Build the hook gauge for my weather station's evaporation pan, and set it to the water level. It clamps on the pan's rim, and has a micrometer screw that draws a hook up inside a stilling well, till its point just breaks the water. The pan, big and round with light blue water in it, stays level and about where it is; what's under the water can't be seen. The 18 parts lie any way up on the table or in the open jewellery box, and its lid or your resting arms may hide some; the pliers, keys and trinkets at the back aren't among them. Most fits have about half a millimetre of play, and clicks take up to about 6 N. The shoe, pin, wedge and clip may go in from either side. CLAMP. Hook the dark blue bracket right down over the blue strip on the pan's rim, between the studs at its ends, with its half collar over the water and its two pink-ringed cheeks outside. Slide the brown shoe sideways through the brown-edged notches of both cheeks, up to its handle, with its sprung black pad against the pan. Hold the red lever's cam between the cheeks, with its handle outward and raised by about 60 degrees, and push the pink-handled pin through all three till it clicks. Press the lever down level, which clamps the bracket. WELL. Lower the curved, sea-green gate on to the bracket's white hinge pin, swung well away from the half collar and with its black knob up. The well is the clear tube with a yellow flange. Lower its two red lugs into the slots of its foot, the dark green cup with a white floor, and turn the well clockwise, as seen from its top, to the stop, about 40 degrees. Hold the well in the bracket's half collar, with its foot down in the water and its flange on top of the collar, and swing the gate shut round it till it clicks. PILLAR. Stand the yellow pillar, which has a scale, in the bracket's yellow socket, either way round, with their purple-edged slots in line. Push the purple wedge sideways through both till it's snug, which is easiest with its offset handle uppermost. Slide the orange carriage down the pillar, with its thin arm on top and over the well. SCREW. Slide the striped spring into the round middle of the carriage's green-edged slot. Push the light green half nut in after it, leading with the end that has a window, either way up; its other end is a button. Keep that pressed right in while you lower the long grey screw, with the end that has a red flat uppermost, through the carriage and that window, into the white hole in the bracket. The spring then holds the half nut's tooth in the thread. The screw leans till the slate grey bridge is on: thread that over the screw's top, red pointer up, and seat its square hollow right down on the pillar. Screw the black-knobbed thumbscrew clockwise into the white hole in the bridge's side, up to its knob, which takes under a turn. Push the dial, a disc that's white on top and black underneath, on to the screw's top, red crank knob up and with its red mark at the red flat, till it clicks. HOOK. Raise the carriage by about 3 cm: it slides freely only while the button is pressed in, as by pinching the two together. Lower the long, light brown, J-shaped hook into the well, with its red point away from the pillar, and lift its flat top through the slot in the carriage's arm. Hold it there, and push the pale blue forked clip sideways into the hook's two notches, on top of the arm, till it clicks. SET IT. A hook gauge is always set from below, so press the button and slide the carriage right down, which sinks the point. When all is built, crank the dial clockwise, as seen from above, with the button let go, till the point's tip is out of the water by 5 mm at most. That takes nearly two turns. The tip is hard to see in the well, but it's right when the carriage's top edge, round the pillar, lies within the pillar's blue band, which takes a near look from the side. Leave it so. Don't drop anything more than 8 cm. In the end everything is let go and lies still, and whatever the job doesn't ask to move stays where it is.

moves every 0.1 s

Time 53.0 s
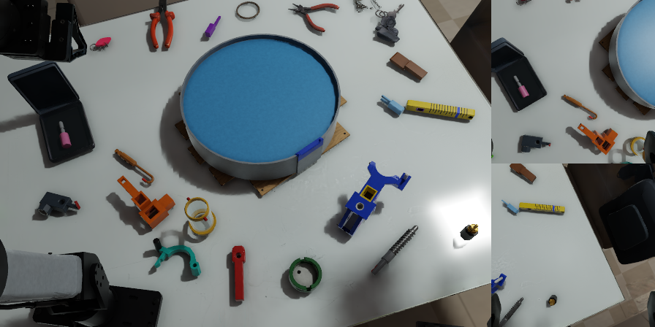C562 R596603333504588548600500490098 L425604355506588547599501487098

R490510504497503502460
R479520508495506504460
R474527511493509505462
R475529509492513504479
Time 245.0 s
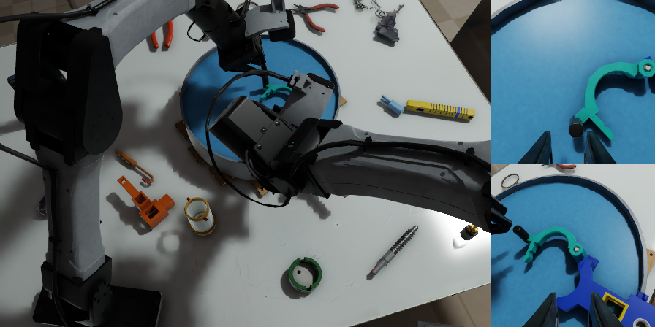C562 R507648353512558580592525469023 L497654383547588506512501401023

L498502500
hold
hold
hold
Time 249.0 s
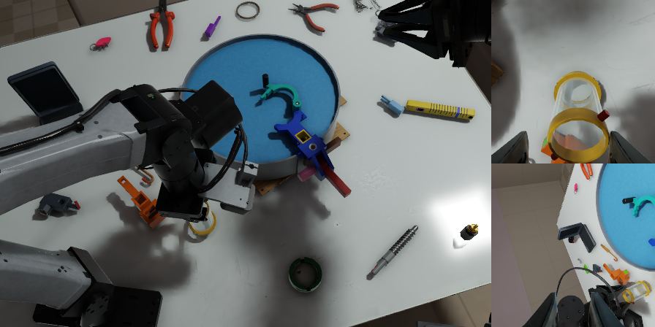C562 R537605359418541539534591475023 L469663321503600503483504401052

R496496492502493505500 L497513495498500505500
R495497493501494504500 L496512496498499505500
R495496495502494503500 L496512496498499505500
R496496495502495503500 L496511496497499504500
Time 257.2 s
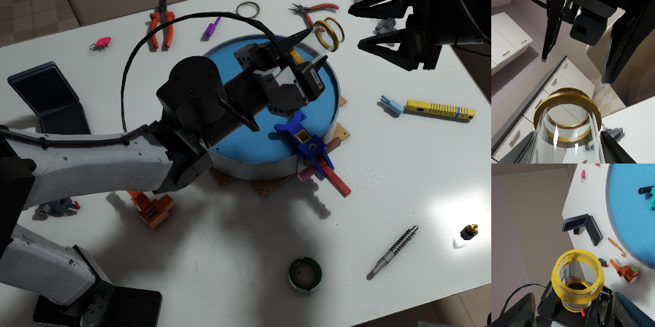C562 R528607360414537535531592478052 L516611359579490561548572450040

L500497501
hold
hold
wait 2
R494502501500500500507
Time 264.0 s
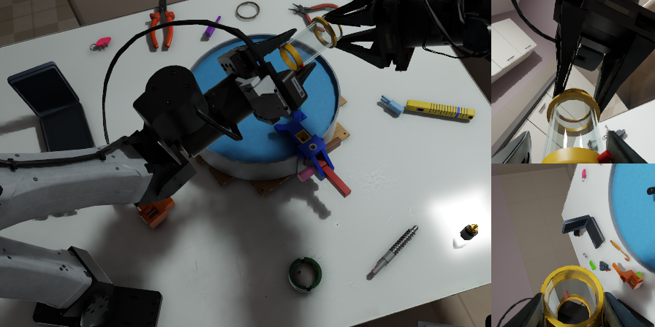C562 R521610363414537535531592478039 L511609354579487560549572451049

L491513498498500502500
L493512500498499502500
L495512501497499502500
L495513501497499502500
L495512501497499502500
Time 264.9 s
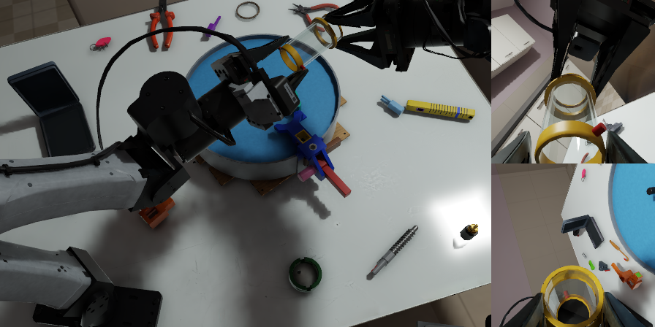C562 R521610362414537535531592478039 L509611354579489561549572450049

L500503500
L500502500
hold
hold
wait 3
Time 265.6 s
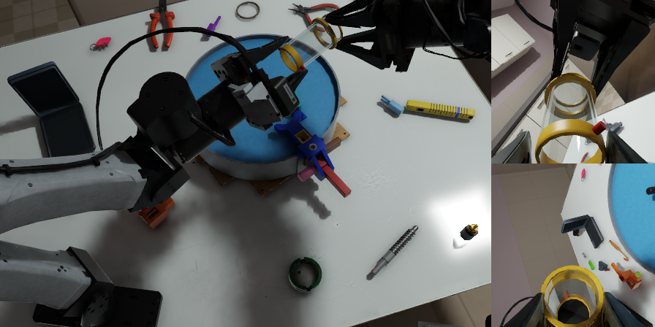C562 R521611362414537535531592478039 L508611354579489561549572450049

L491512503495496500517
L480523506491491501517
L478522507491490500509
L481519500487490497500
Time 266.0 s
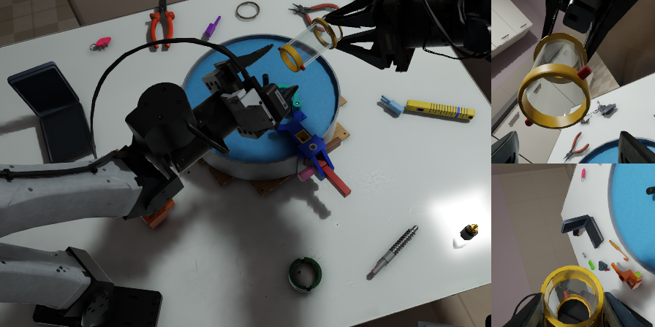C562 R521611362414537535531592478039 L504618355575495566550569448065

L485519493483490495500
L492518483479491493500
L500514475478492491500
L506509469478493489500
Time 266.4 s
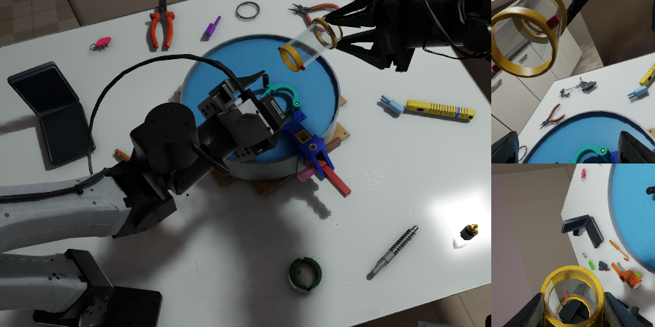C562 R521611362414537535531592478039 L502627349570510571556554438065

L508507467478494488500
L505503478484494490500
L505501477485494490500
L507503471484495491500
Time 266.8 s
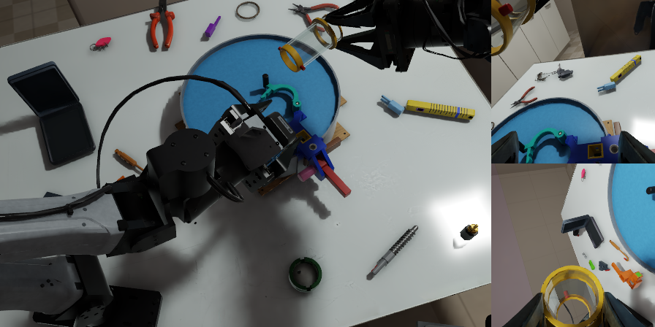C562 R521611362414537535531592478039 L505632339568520571561537430065

L509499470485497491500
L508496470486496490500
L509494467486496490500
L511492463485496489500
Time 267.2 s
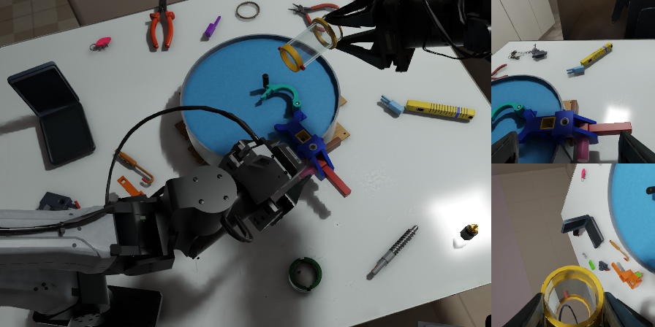C562 R521611362414537535531592478039 L507638326569530566562524425065

L509485477490495489500
L508483478491494489500
L508487472490495491500
L509491463488496491500
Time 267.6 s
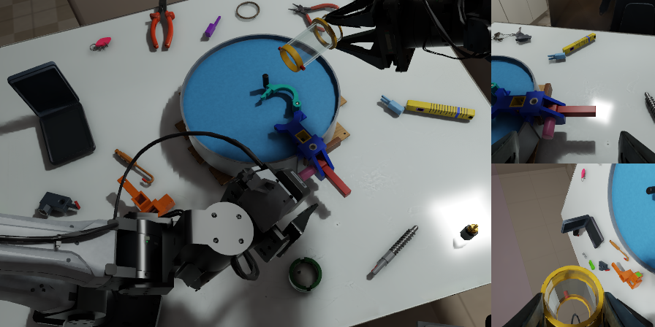C562 R521611362414537535531592478039 L509640316568536564564514424065

L508487474491495490500
L507492475492494491500
L506500471492495493500
L507505464491495494500
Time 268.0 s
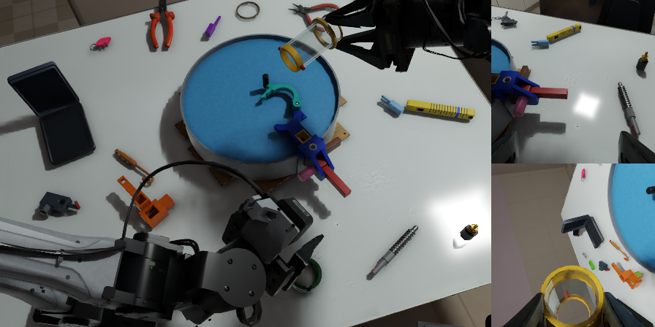C562 R521611362414537535531592478039 L509644305569539561565505424065

L506499475493495494500
L506502479495494493500
L505508478496494494500
L505517472496494496500
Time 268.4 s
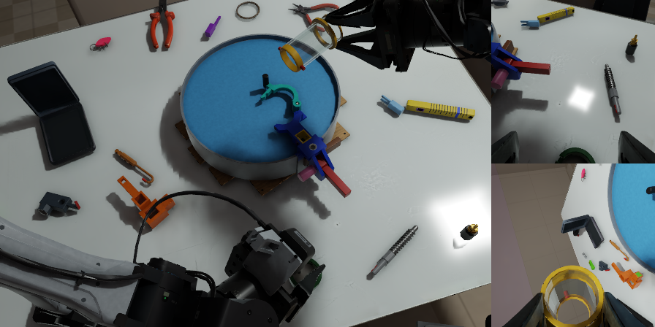C562 R521611362414537535531592478039 L510650297567543561567501426065

L504509480497495496500
L502512486498494496500
L502517488500494496500
L501525487501494498500
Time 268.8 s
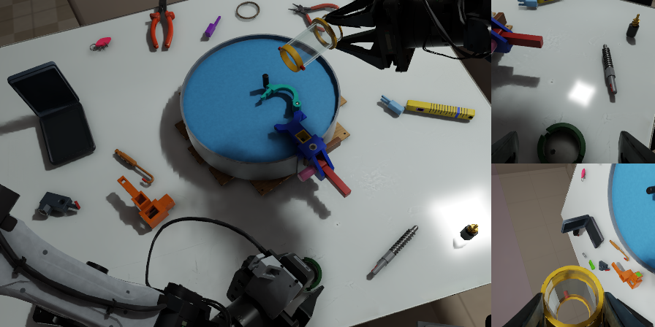C562 R521611362414537535531592478039 L509659292564545563570500429065

L499520490501495499500
L497516495501495499500
L497513498501496498500
L497514499502497499500
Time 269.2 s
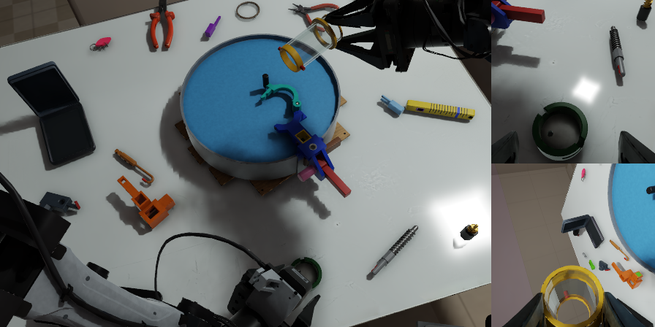C562 R521610362414537534531592478039 L508667291561545565573500432065

L495513499503498500500
L494512500503498502500
L495510499503499501500
L496508499503499501500
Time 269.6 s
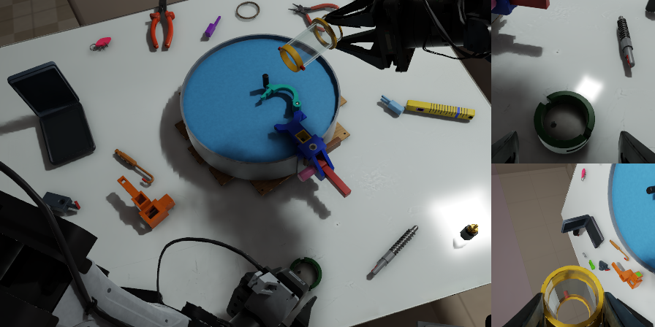C562 R521610362414537534531592478039 L507671291559546566575500433065

L495508499504499501500
L496507499504499501500
L496507499504499501500
L497504499503500501500
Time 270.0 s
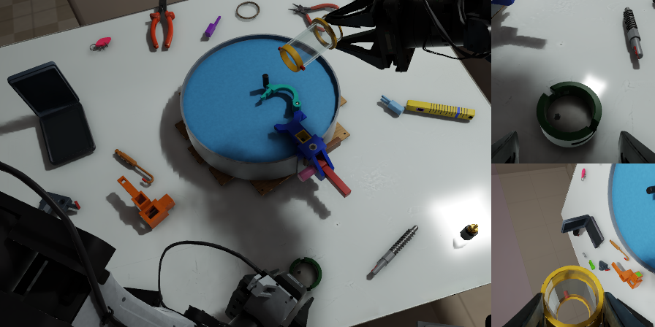C562 R521610362414537534531592478039 L506674291558546567575502434065

L497502499503500501500
L498500499503500500500
L498500499503500500500
L498500499503501501500
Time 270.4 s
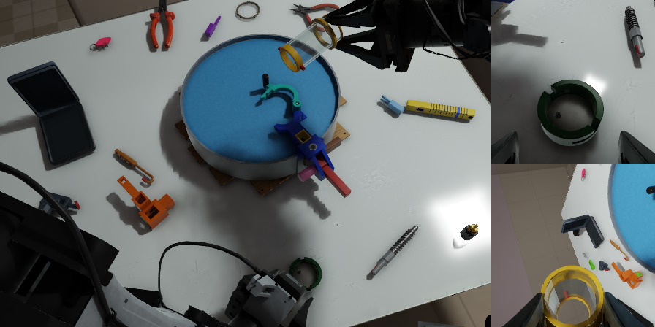C562 R521610362414537534531592478039 L506674291558546567576501435065

L498499499503501501500
L499499499503501501500
hold
hold
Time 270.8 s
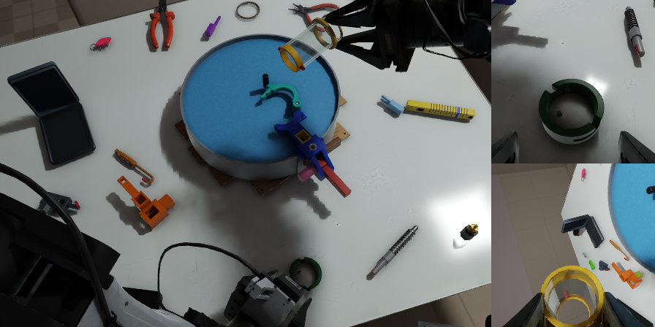C562 R521610362414537534531592478039 L505674291558545568575502434065

hold
hold
L505503504501500501507
L508506508500500500507
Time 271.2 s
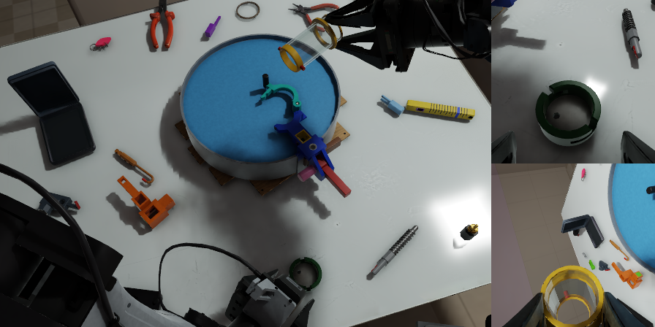C562 R521610362414537534531592478039 L507674291559544568575502434070

L508508511
L506509514501500503500
L503508510500500505500
L503508507500501505500
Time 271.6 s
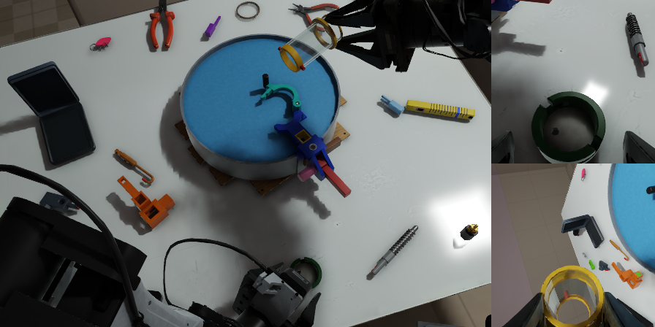C562 R521610362414537534531592478039 L508675294558542569576503435071

L505507506498501503500
L507507507
L507508507498501502500
L506508506
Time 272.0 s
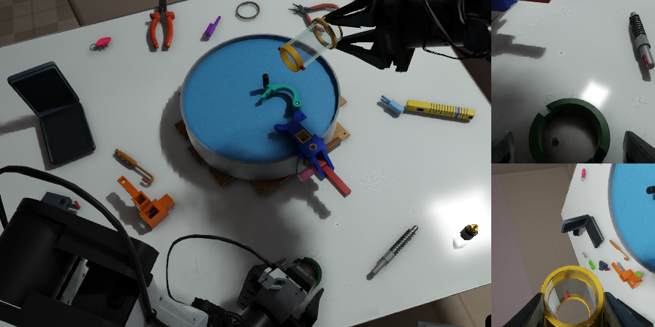C562 R521610362414537534531592478039 L510677296558543570576503435071

L504507504498501502500
L503505502498501502500
L502503501
L502503501
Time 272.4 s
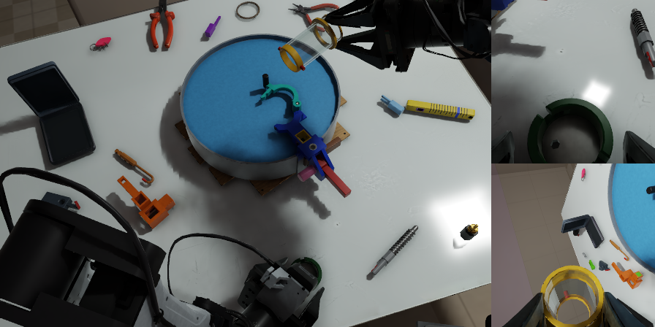C562 R521610362414537534531592478039 L510677297558543570575505434071

L503503501
L502503502497501501500
L502502501
L502501500
